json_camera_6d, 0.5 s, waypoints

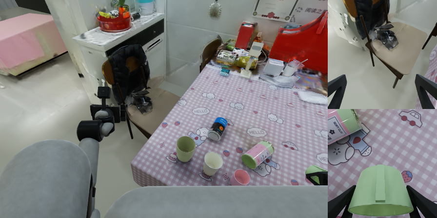R 551 241 578, -4 13 99, 100 -6 5, 63. L -221 -1 707, -1 -27 96, 100 0 1, 89. Base. Camera 698, 0 -70 -72
{"right": {"position": [0.551, 0.241, 0.578], "rotation": [-0.067, -0.990, 0.123, 0.997, -0.062, 0.048], "gripper": 0.063}, "left": {"position": [-0.221, -0.001, 0.707], "rotation": [0.005, -0.963, -0.271, 1.000, 0.003, 0.007], "gripper": 0.089}, "base": [0.000, 0.000, 0.000]}

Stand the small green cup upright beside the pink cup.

{"right": {"position": [0.552, 0.241, 0.575], "rotation": [-0.067, -0.986, 0.150, 0.997, -0.060, 0.050], "gripper": 0.059}, "left": {"position": [-0.221, -0.001, 0.707], "rotation": [0.005, -0.963, -0.271, 1.000, 0.003, 0.007], "gripper": 0.089}, "base": [0.000, 0.000, 0.001]}
